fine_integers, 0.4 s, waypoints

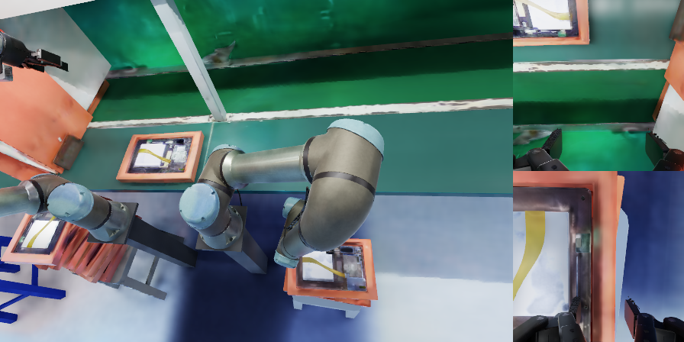R 36 -590 484, 0 0 -100, 100 3 0, 50. L 375 277 1149, 48 0 -88, 2 100 1, 88. Camera -253 -540 1612, 47 22 -86, 10 -98 -19
3601,-58962,48381,21898,22514,-5,5027,37460,27687,114891,279,26399,125,8759

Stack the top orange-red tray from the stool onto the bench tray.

3601,-58962,48381,21883,22528,-7,811,37461,27687,114896,279,26399,124,8760
